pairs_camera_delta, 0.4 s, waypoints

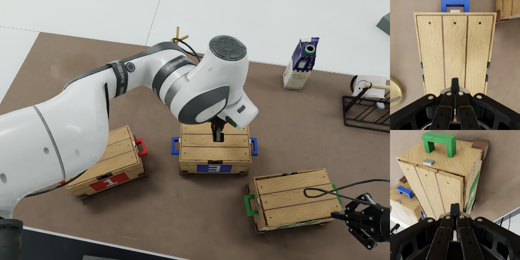R 364 218 689, -52 9 85, 10 99 -5, 3. L 61 8 786, 1 45 89, -1 89 -45, 0. Camera 880, -1 -45 -89

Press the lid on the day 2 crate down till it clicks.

R: position x=-67 y=+23 z=-15 rotation rx=-19.9 ry=+29.9 rz=-9.4 grip=-3 | L: position x=+0 y=+0 z=+0 rotation rx=+0.1 ry=+0.0 rz=+0.4 grip=-1
